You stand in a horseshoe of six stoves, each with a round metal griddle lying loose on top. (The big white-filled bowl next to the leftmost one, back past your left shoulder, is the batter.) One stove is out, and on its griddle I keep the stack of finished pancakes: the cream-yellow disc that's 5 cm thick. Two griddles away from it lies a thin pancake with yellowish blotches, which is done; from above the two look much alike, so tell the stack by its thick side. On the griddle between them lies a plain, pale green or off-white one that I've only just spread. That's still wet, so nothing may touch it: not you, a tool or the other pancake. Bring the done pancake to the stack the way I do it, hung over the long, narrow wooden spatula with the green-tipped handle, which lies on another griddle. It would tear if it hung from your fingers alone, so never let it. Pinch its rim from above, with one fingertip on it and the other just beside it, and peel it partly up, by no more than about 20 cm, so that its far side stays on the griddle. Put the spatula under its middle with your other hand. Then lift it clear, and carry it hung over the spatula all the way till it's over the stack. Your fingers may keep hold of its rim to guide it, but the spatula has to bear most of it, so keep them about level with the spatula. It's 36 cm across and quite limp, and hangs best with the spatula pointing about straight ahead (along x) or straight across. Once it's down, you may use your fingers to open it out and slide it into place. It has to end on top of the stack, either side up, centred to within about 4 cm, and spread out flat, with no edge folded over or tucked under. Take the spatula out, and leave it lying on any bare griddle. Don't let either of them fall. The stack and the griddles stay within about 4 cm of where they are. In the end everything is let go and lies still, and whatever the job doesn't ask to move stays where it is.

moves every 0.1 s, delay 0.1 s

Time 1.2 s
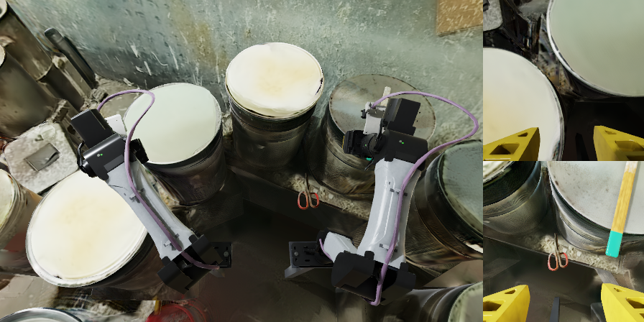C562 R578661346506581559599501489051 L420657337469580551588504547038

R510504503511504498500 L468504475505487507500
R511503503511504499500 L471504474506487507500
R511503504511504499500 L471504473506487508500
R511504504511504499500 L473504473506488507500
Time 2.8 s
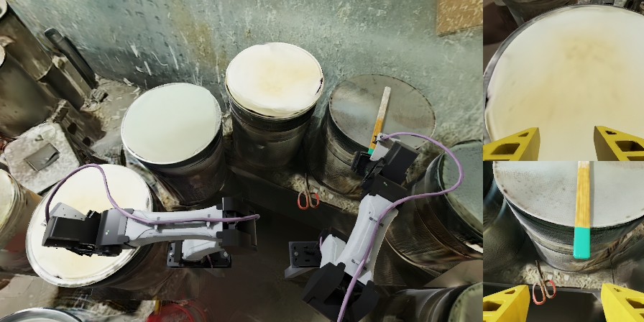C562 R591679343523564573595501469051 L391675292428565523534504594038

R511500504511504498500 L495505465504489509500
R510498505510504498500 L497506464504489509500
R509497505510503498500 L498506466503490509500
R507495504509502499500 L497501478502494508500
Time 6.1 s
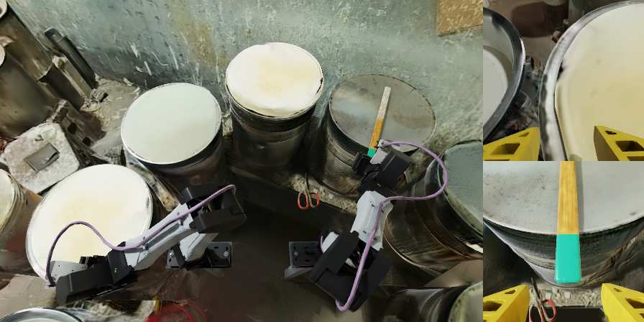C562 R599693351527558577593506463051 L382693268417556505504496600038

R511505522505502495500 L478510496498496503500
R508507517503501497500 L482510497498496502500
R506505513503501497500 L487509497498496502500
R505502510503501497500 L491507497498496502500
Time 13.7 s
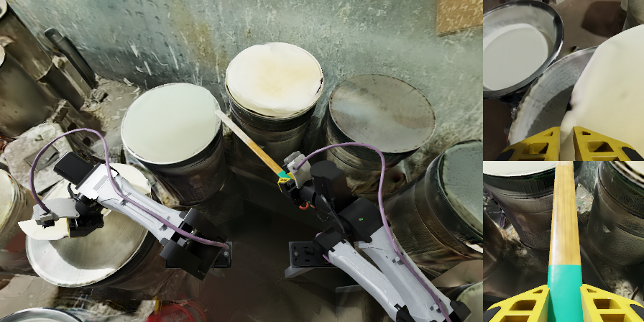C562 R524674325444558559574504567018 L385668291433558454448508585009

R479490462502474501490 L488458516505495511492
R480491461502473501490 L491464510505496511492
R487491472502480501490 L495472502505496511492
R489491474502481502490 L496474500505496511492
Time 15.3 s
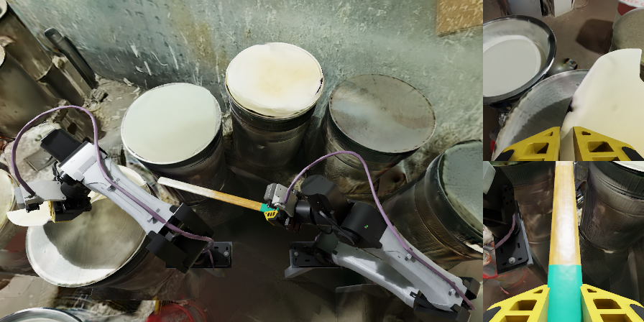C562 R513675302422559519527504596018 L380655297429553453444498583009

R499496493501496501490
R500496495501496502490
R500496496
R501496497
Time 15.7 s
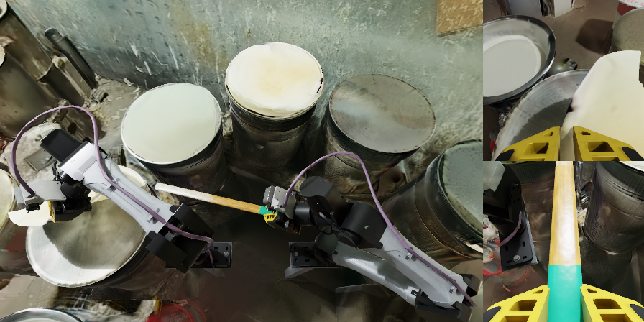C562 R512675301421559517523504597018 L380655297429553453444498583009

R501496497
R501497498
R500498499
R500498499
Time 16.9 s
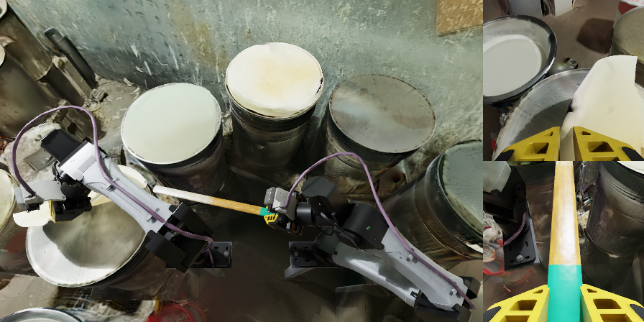C562 R512674300420558515521504598018 L380655297430553453444499583009

hold
R500498501
hold
hold
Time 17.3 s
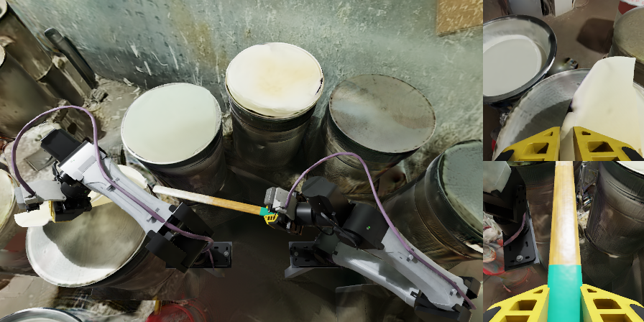C562 R512674300420558515521503598018 L380655297430553453444499583009

hold
hold
hold
hold
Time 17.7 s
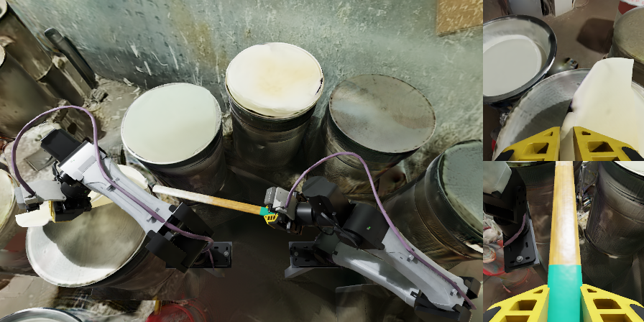C562 R512674300420558515521503598018 L380655297430553453444499583009

hold
hold
hold
hold
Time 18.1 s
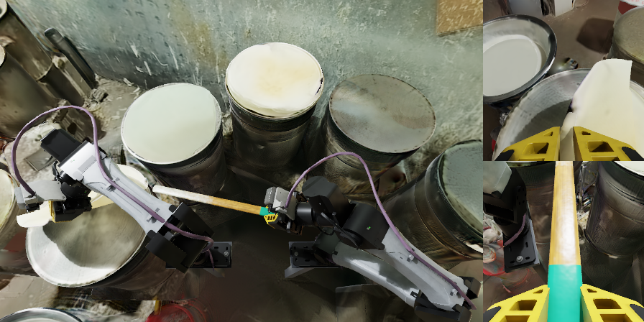C562 R512674300420558515521503598018 L380655297430553453444499583009

hold
hold
hold
hold
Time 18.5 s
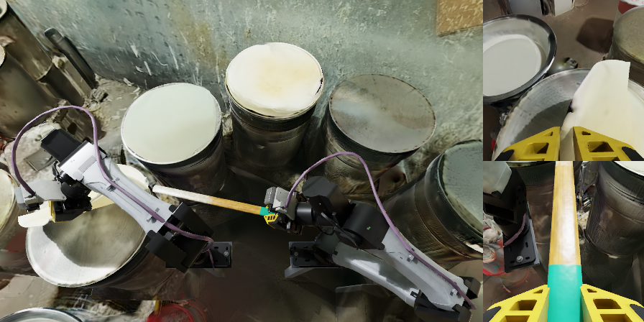C562 R512674300420558515521503598018 L381655297430553453444499583009

hold
hold
hold
hold
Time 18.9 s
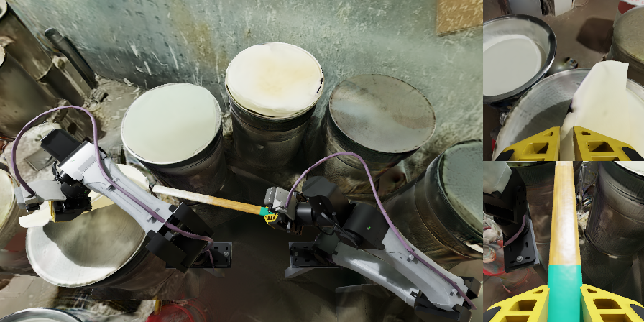C562 R512674300420558515521503598018 L381655297430553453444499583009

hold
hold
hold
hold
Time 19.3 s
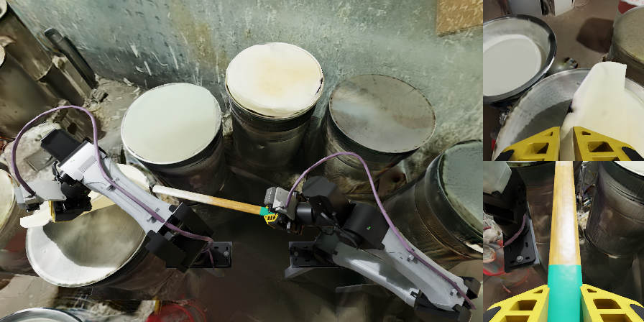C562 R512674300420558515521503598018 L381655297430553453444499583009

hold
hold
hold
hold
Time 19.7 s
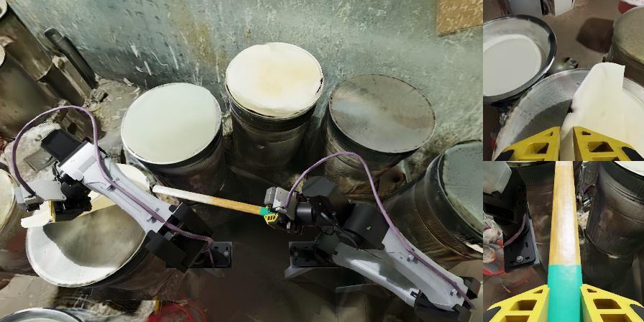C562 R512674300420558515521503598018 L381655297430553453444499583009

hold
hold
hold
hold
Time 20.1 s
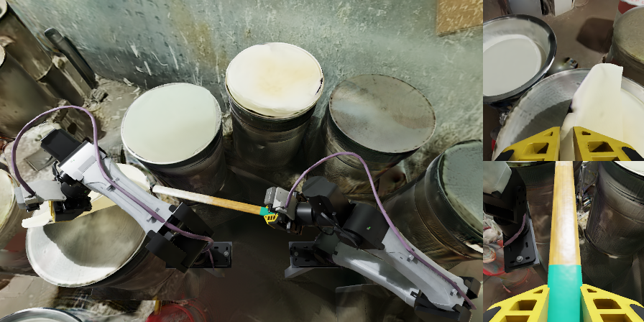C562 R512674300420558515521503598018 L381655297430553453444499583009

hold
hold
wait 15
R498504505500496501490
R495507510500492503490
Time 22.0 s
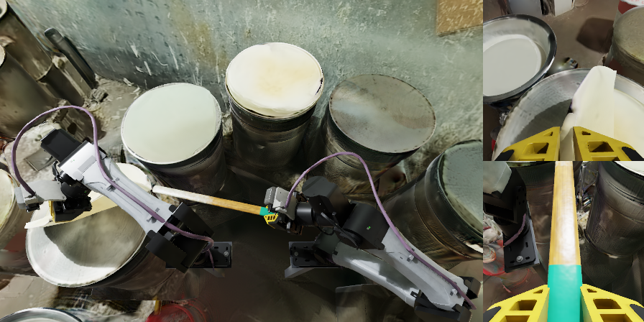C562 R512674300420558515521503598018 L381655297430553453444499583009

R488513516500485505490
R480517515501477508490
R469519512502472509490
R462515510503471511490
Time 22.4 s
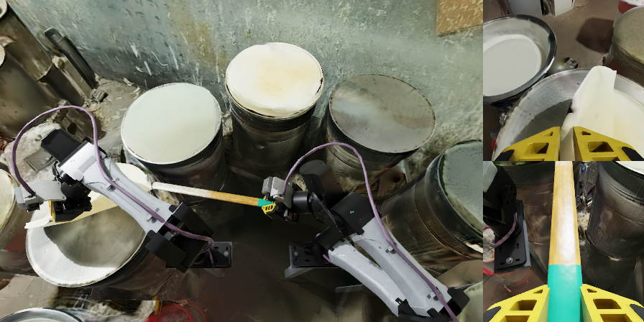C562 R511678308419558509516507599018 L380655297430553453444498583009

R461508507505473512490
R459506504504475513490 L501502500
R457504503504477513490 L501502500
R456503506504480513490
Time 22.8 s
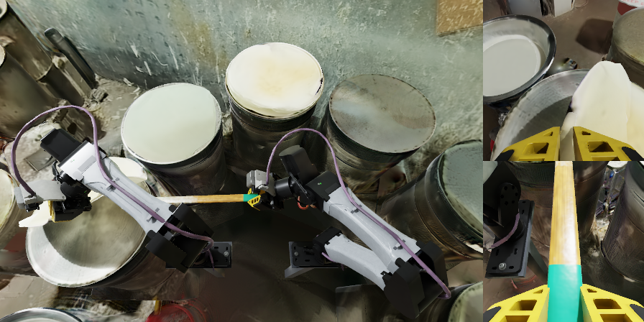C562 R500685314416554490494509599018 L380655297429553453444498583009

R467498505504485511490
R465495505504487510490
R461493504504488510490
R454498503502487509490
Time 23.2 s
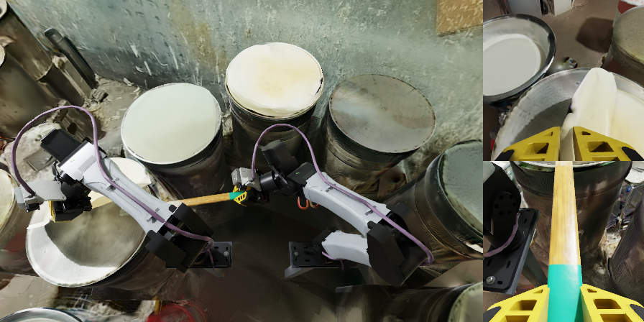C562 R489688318415549479480507598018 L380655297430553453444498583009

R466500501501490507490
R467499499501492506490
R464497498500492505490
R456499497499491505490
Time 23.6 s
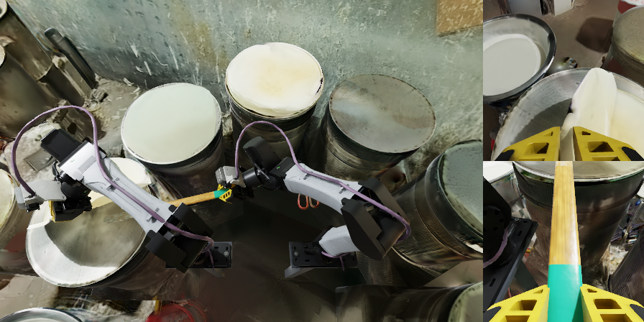C562 R478690320416546472470504595018 L380655297430553453444498583009

R466501498498493504490
R467502497498494503490
R465501496498494502490
R457501495498493502490
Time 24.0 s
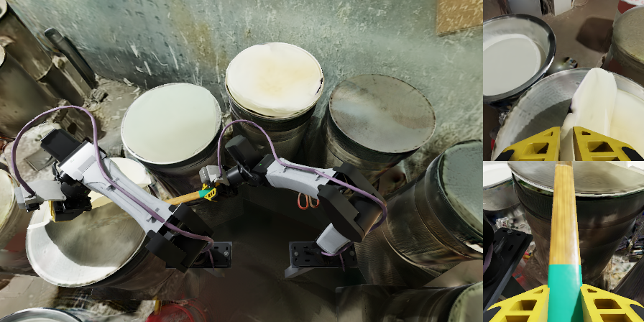C562 R466691321417544466464503593018 L380656297430553453444498583009

R455503494498494501490
R457504494498495500490
R464503495498497499490
R463504496499497498490 L500499499
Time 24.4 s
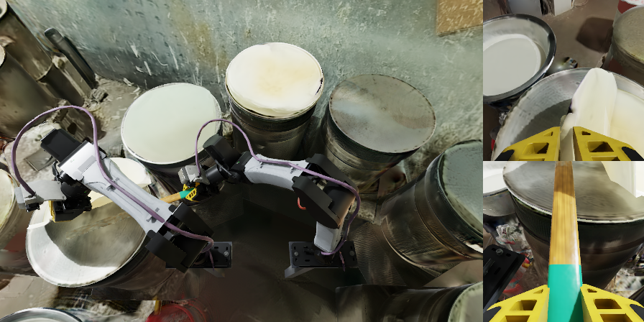C562 R451692321419542460457502590018 L380656297430553453444498583009

R462505496499498497490 L501499499
R468506496499498496490
R471509494498499494490 L504499495
R473510495498499493490 L507500491
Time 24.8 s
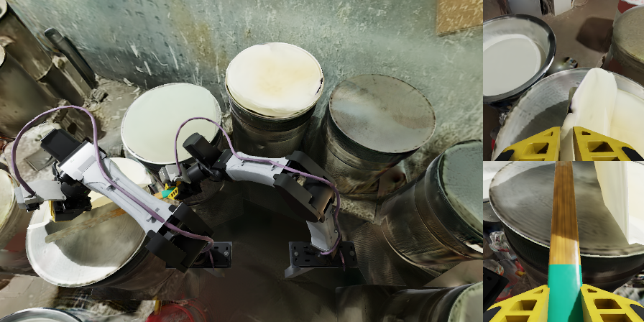C562 R438690321420542458453500588018 L380656297430553453444499583009

R476508498498500493490 L516500480
R483507500498501493490 L524502469
R493501501498502492490 L529502463
R498495503498503492490 L530502464
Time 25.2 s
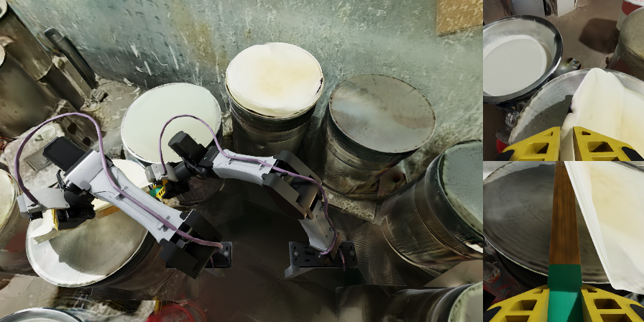C562 R430689322421544457452500588018 L385655290430553452443499582009

R500497501498502493490 L521504476
R501488501498502494490 L518507480
R502480501498503494490 L518509481499503497492
R502483501498503494490 L515509485500503497492
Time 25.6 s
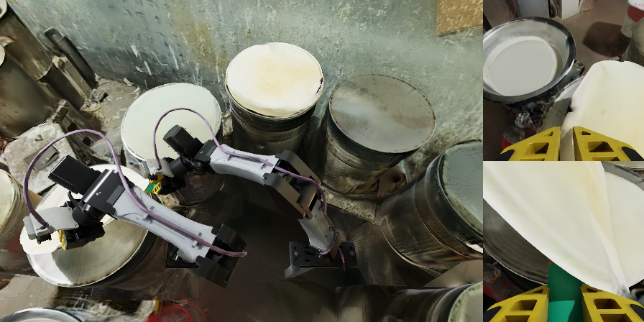C562 R429684324421545458453501588018 L392654280429552452442497582009

R502476501498503495490 L514506488500504499492
R504470500498503495490 L510505491500505499492
R504472500498503496490 L508508493500504497492
R504467500498503497490 L507503496501504498492
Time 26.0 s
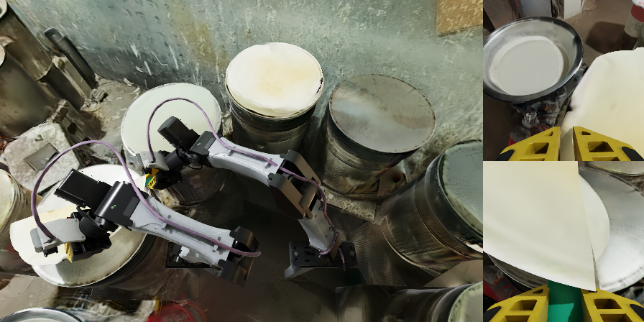C562 R428674325421546459454501589018 L397654275429551452442498582009

R506465499498504496490 L506500499500505498492
R506468500498504496490 L506500500500505498492
R508461500499504497490 L506492503500506497492
R511459500498504497490 L506483505501506498492
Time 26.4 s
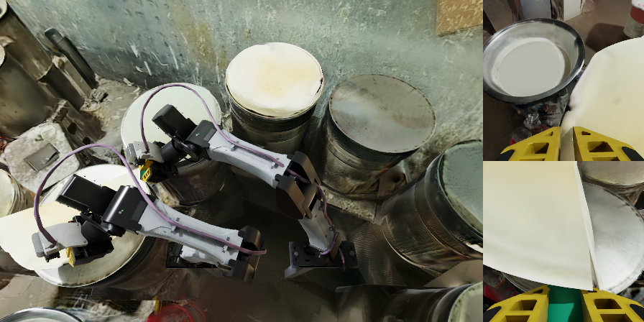C562 R428663325421546460455502590018 L399653273428551452443497582009

R513453500498505497490 L507474507501506498492
R514450500498505497490 L507472508501506497492
R512470499497504495490 L506485507501505495492
R508494499496503494490 L505498505500504495492
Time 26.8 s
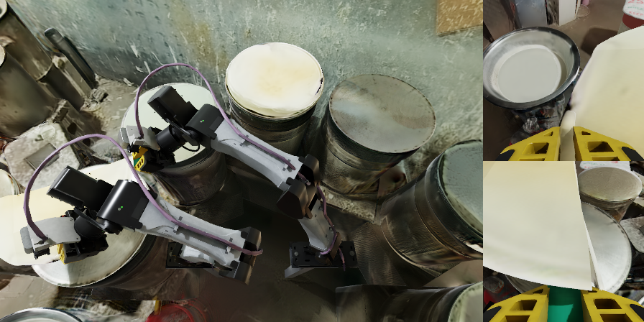C562 R431644325418544463458497591018 L400643274426549455446495584009

R505517499494502491490 L505508504500503495492
R502523501494502491490 L503508504501503496492
R500519501495501493490 L502507504501503497492
R499515500496501495490 L502506503501502498492
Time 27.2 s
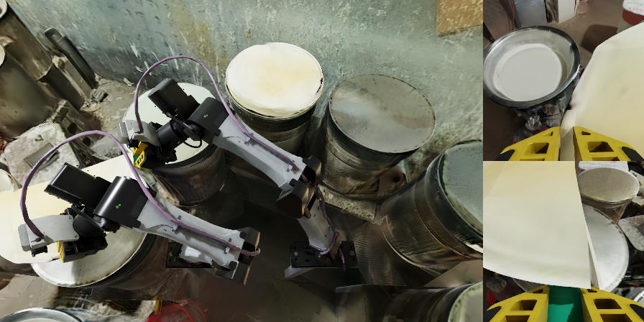C562 R433642324419546464459500591018 L401642274426551455447498585009

R499510500497501497490 L501505503501502498492
R499505501 L501505503
R499501501 L501505502
R499498500 L502504502
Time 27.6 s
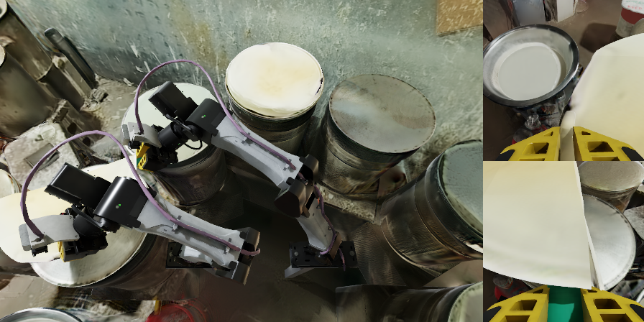C562 R433646325421549463460506592018 L401643275426552456448497585009

R499497500 L502502501
R499496500
R498494500502500502490
R498493500502500503490
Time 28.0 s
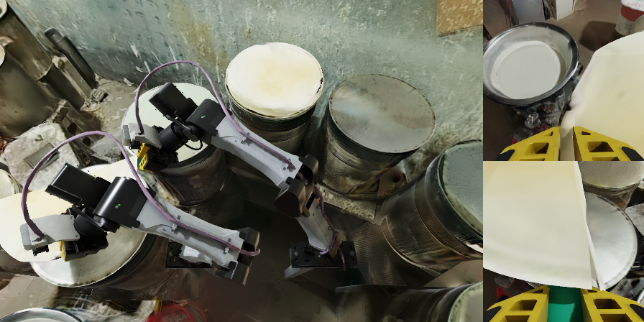C562 R433647325421549463461507592018 L401643275427552457448498585009

R499494500502500502490
R499494500
R500495499
R500495499
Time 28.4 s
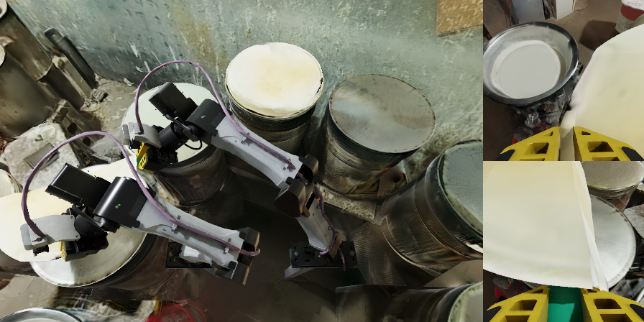C562 R433647325421549463461506592018 L401643275427553457448498585009

R500495499
R500495499
R500495499
R500496499
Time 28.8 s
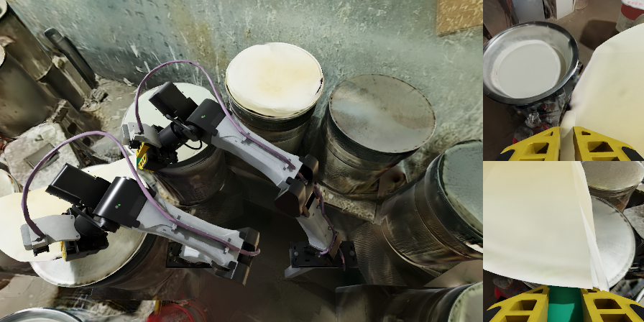C562 R433646325421549463461506592018 L401644275427553457448498586009

R500498499
hold
hold
hold
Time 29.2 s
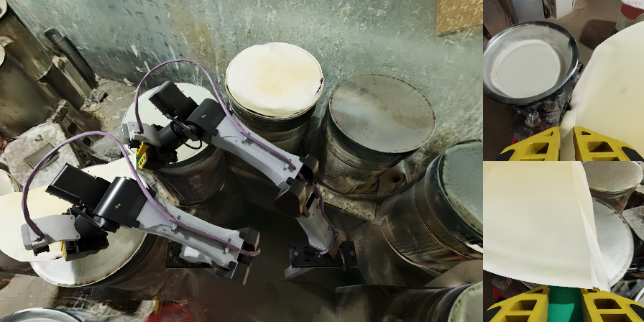C562 R433646325420548464461505592018 L401644275427553457448498586009

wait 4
R506499506500504501490 L497499514500505500492
R512498514500510501490 L494498528500510500492
R518498521499514501490 L492497540500515500492
R520495524499517501490 L491498543501515500492
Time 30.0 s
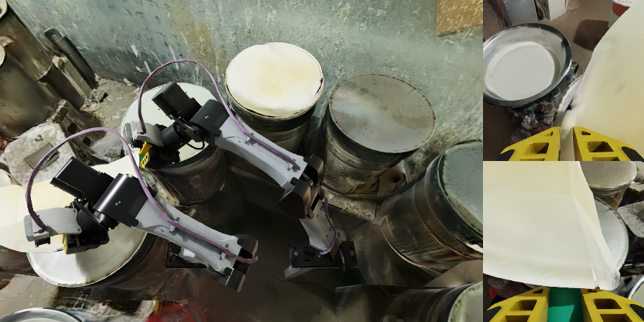C562 R435646327419550469466504594018 L401643280424552462455499589009

R517494522499515502490 L492499539501512501492
R517495519498515502490 L494498540502512501492
R518496519498515503490 L495497541502513501492
R520497520498516503490 L496496544502514501492
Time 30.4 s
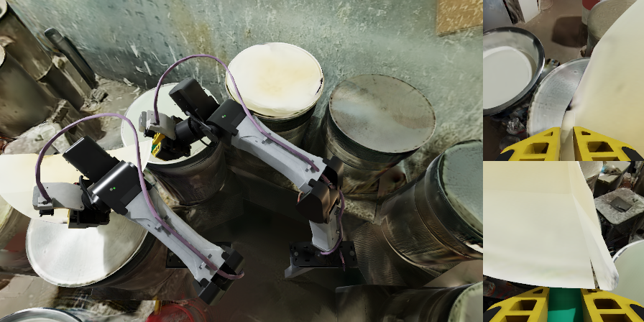C562 R442645335415551485484503599018 L400643294419553476472500596009

R513497514498511503490 L497497532502509501492
R513496514498511503490 L498497533503509502492
R515497514498511503490 L499496536503510502492
R521499517498514502490 L501496545503514502492
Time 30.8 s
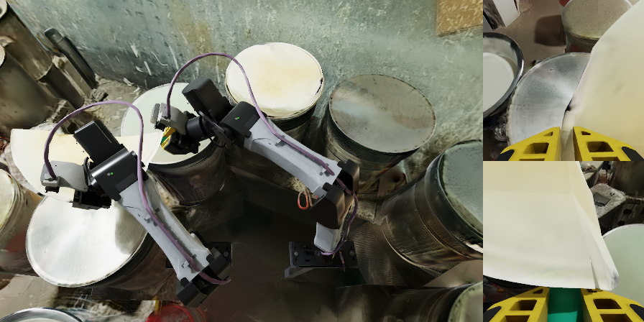C562 R447645339414550498499502600018 L400643306417554487486502599009

R515497513499511503490 L500495536504510502492
R515496513499511503490 L501495537504510501492
R516497514499512503490 L501495541504511501492
R521498518499514503490 L503495550504514501492
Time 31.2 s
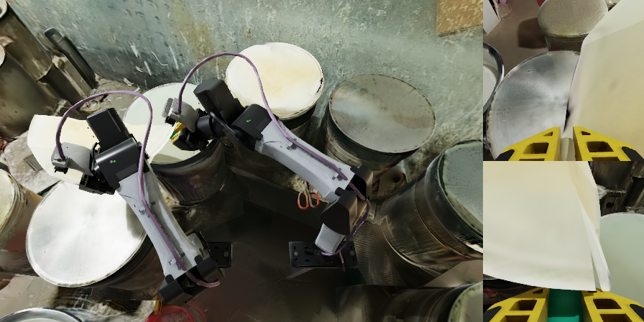C562 R453644343414550510513502599018 L402643317416554498499502600009

R516498514499511503490 L502497541504511501492
R516497514499511503490 L503496541505511501492
R517497515499512503490 L505494544505512502492
R521499517499515503490 L508493551505515502492
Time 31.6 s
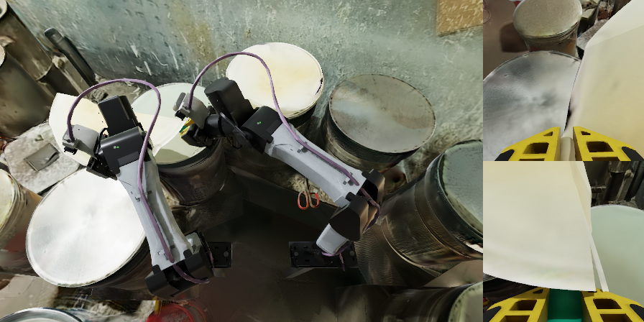C562 R459643347416550522526502596018 L405643328417555509512502599009

R517499514500512503490 L506494543504512501492
R517499514500512503490 L507495543504512501492
R517499515500512503490 L509494546505513501492
R521500518500514502490 L512494552505515501492
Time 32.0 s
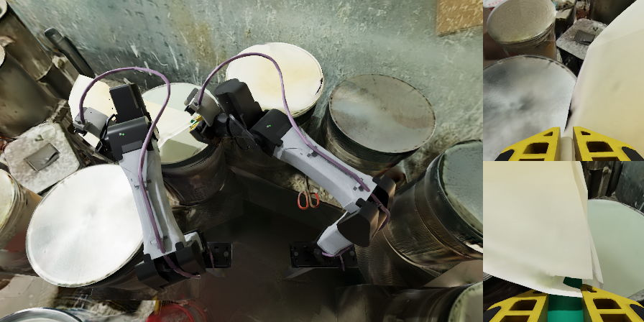C562 R465643351420550533539502592018 L409642339419555520526503597009

R517500515500512502490 L509494544505512501492
R517499515500512502490 L511494544505512501492
R518500515500513503490 L514494546505513500492
R521501517500514502490 L518493552505515500492
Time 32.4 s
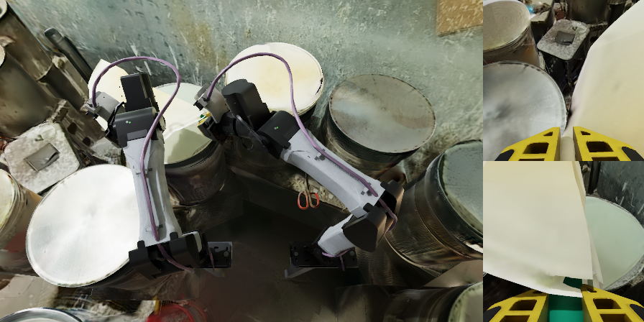C562 R470642354424549543550502587018 L413642349422555529537503593009

R517501515500512502490 L514495544505513500492
R517501515500512502490 L515495543505512500492
R519502515500512502490 L518494544505513500492
R523503517499514502490 L523493550505515500492
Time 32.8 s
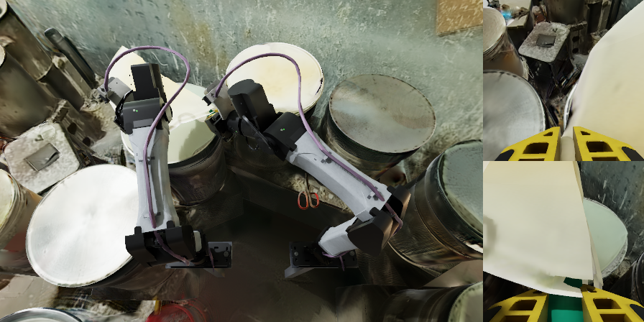C562 R476641357431549553562502579018 L419641361427555541550502587009

R519502515500512502490 L519495543505513500492
R518502514500512502490 L520496542504512500492
R519504514499513501490 L522495543504513500492
R523504516499515501490 L527493549505514500492
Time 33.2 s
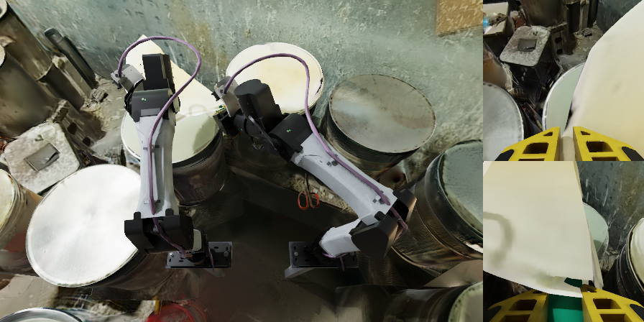C562 R482640360438548562571502571018 L426641371432555549560502580009

R519505514499512501490 L523496542505512499492
R520506513499512501490 L525497541504513499492
R521507513499512500490 L527496541504513499492
R525508514499514500490 L532494546505515499492
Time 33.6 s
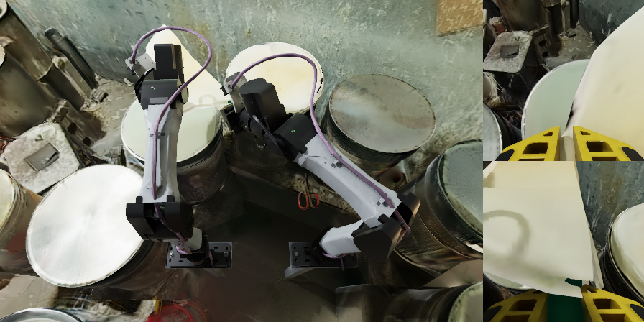C562 R487639363445547569579502561018 L433640381439555557569503572009

R521508513499512500490 L528496539505512499492
R524509512498512500490 L524496538505510499492
R528508514499514499490 L522494539506509500492
R533508515499516499490 L527492544507510500492
